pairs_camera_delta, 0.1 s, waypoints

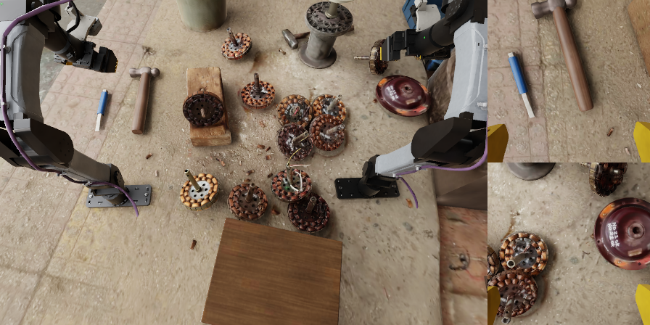R 434 -291 732, -2 -7 100, 100 -4 2, 93. L -404 -270 741, 9 2 100, 97 21 -9, 86. Camera 844, 0 -42 -91

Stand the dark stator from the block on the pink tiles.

L: position x=+82 y=-7 z=+16 rotation rx=-2.7 ry=+12.6 rz=+23.6 grip=-7
